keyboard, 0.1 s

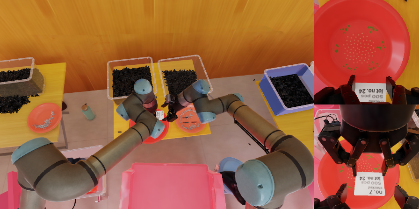R 35 1010 481, -57 82 -4, -7 0 100, 81. L -12 1030 477, 17 98 1, -6 0 100, 56. Camera 1129, 0 88 47, 100 0 0

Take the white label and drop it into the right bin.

R> a4 f5 x7 L> x10
